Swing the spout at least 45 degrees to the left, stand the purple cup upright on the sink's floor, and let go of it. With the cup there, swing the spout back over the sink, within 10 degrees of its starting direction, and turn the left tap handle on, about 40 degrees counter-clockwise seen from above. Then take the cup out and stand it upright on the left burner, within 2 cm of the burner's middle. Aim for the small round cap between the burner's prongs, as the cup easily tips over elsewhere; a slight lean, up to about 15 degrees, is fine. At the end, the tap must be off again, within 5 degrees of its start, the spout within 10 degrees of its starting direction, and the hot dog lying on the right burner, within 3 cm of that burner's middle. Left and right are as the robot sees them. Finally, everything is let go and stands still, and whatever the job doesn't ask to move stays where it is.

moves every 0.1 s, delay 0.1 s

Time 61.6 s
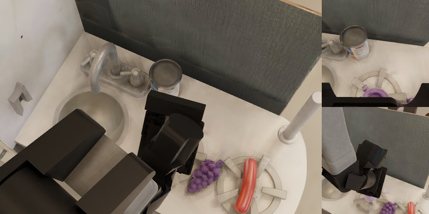C568 R503706315521570568596500471047

R502498504
R501499502
hold
hold
hold
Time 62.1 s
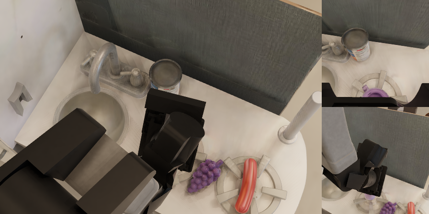C568 R503706316520569570596500473047

hold
hold
hold
hold
R500504500
R501508500
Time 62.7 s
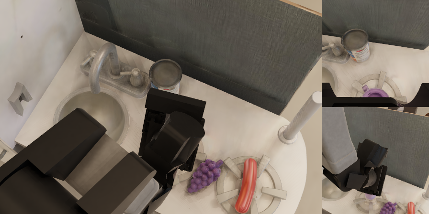C568 R504706316520568570596499472047

R501508500
R501506501
R502504503
R502503503
R501505502
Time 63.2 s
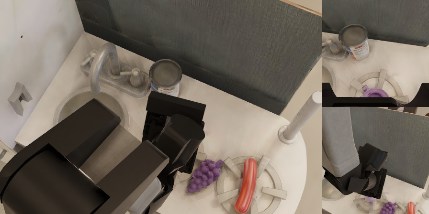C568 R504709316520569570596500472047

R500508500
R500507500
R499505500
hold
hold
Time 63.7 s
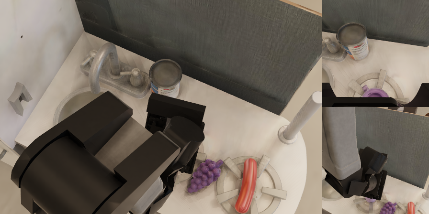C568 R504711316521568570596499472047

hold
R499500499500500500528
R499500500500500500528
R499500499500500500518
hold
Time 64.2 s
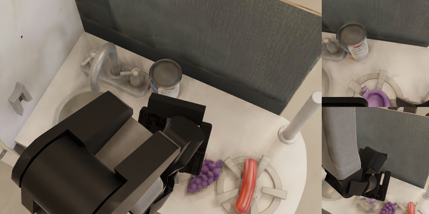C568 R504711317521568570596499472075

hold
R499501499
R499501499
R499501499
R496494492
R494487485
R492479481
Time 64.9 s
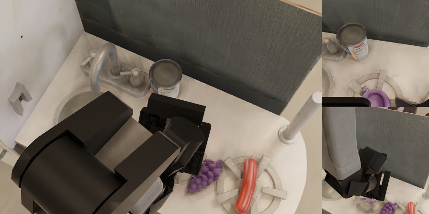C568 R504711316521568570596499472073

R492474480
R486467478498497501500
R478466471496495504500
R472464467494494505500
R467467465492494507500
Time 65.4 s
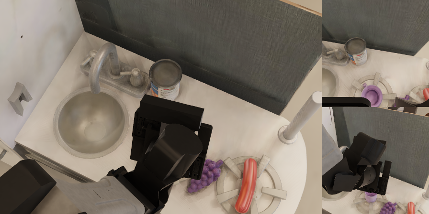C568 R505693312526561575596494472073

R468488470490494510500
R473505476489496511500
R481513483490497511500
R486510488493498508500
R492504493496498505500
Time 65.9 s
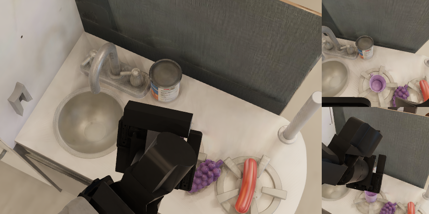C568 R499687305520565573597497476073

R495501496497499503500
R497500498
R498499499
hold
hold
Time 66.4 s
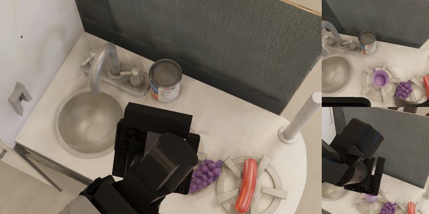C568 R497688303517569571597499477073

R500498501
R501498502
R502497502
R502497501
R502498501
R502498501
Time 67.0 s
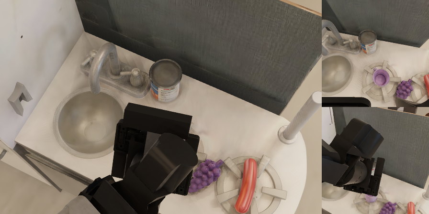C568 R497688303517569570597499477073

hold
hold
hold
hold
hold
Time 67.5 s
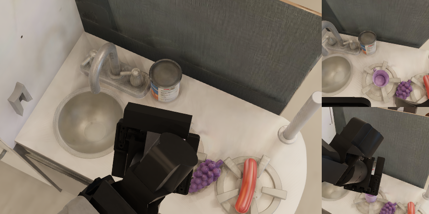C568 R497688303517569571597499477073

hold
hold
hold
hold
hold
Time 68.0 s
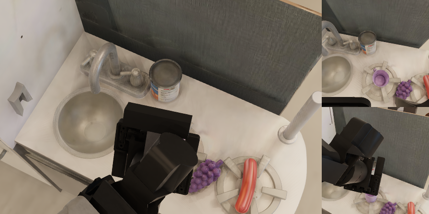C568 R497688303517569571597499477073

done
